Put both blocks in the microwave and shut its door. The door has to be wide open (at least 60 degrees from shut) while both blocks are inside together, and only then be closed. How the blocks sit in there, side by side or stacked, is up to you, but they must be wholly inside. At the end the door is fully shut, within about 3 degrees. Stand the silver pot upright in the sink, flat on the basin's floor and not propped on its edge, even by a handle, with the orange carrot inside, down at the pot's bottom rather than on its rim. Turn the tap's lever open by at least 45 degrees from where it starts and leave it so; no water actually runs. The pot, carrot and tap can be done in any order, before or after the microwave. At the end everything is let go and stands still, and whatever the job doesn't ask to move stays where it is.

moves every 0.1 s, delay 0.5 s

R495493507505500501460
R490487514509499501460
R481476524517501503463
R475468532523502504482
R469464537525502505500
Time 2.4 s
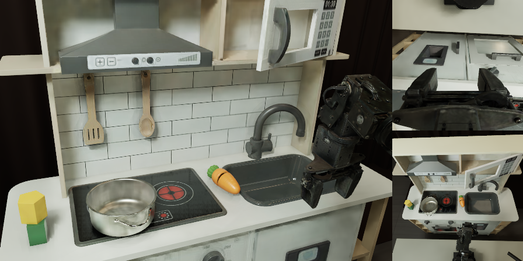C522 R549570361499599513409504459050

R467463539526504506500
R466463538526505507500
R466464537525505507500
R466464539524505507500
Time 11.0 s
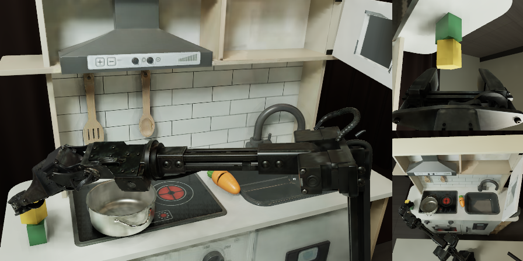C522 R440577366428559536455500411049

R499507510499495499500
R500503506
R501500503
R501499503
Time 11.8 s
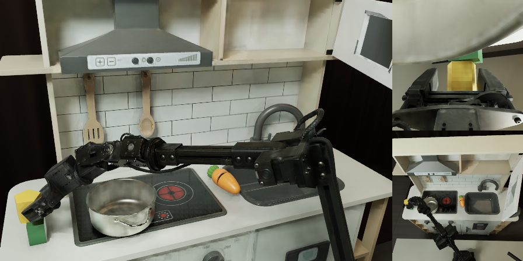C522 R437587375420559503497500400049

hold
R499499498500505500500
R497497495500509500500
R495495490501514501500
R492496485501517501500
R492498483501512501500
R494499485501507501500
R497499491501504501500
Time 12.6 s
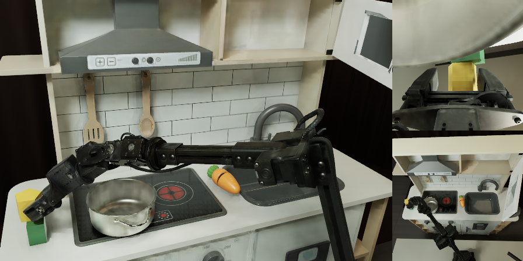C522 R437587377421561506491498400049

R498499495
R499499496
R499499497
R499499497
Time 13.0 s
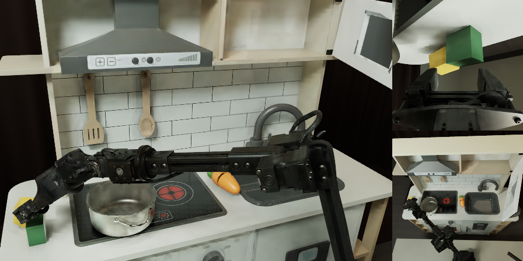C522 R435587375425561524468498405049

R499498497
R500499497
R500499498
hold
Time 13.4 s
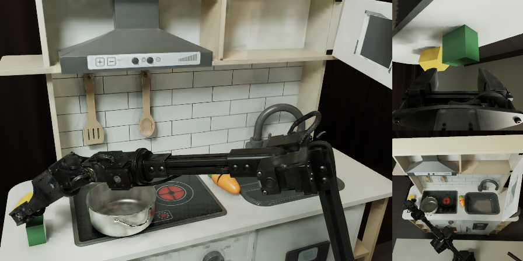C522 R435587374425561527465499406049

hold
hold
R503499516
R506499531500499500500
R507503537
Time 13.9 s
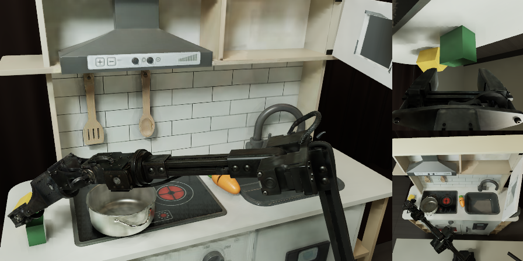C522 R435587373425561526466499406049

R508505543500501500500
R506507527
R503508512
R501504503
R500503500
R499504500
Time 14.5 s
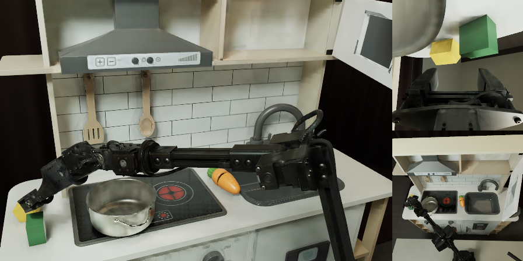C522 R436585381422558525470500405049

R500504500
R500503501
hold
hold
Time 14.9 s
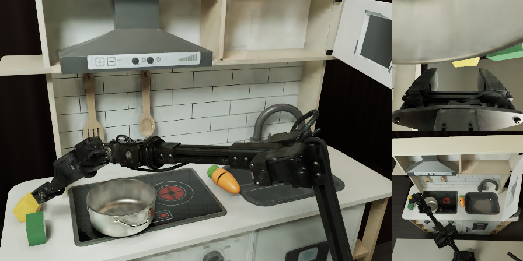C522 R437586387423558526468500405049

hold
hold
hold
R490508498499499500500
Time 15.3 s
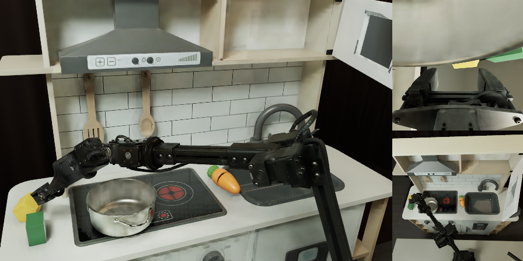C522 R437587387423559526468500405049

R481514497
R479520500
R479520500500498499500
R486513501
R494509500
R498504499
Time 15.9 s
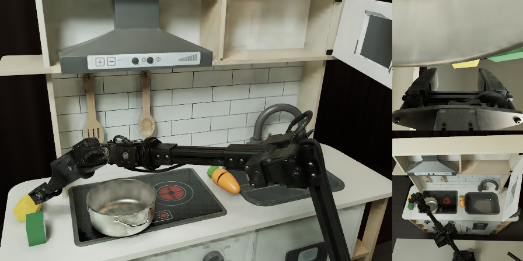C522 R435587387423558525468499405049

hold
hold
hold
hold
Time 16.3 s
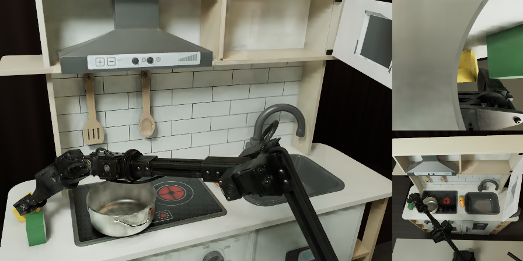C522 R429593388423559524470498405049

R500500499500500500460
R500500499500500500460
R500500500500500500460
R500500500500500500460
R500500500500500500460
